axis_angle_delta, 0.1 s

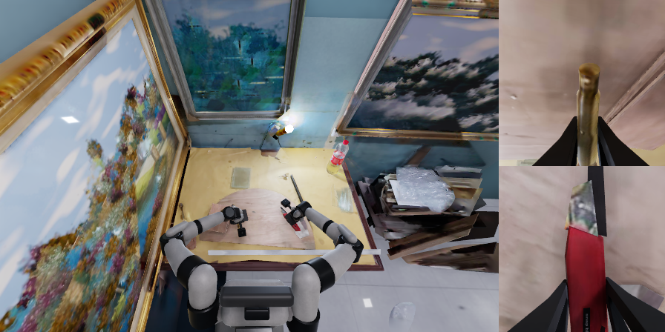R 445 -240 63, 17 12 -98, 57 -82 0, 31. L 447 79 64, 23 13 -96, -25 96 7, 15. Camera -57 30 1223, 62 -2 -79, -1 -100 2

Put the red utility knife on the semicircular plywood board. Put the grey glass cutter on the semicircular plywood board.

right position: 0.3 1.9 -0.5; rotation: 0.03 0.01 1.00 2.9; gripper: 0.0
left position: -0.3 -2.5 -0.1; rotation: -0.06 -0.07 -1.00 1.6; gripper: 0.0
